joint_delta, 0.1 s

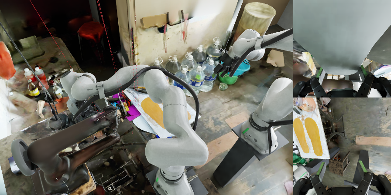R joints 27 -27 -36 -162 14 139 -14, 364 -270 179, 5 41 -91, 0 -91 -41, 90. L joints 151 -78 -102 -93 -60 83 44, 491 552 59, -44 -11 -89, 29 -96 -2, 89. Camera -266 591 1173, 55 -30 -78, -47 -88 1

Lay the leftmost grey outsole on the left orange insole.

R500500500500500500500501 L511507502518516482485488
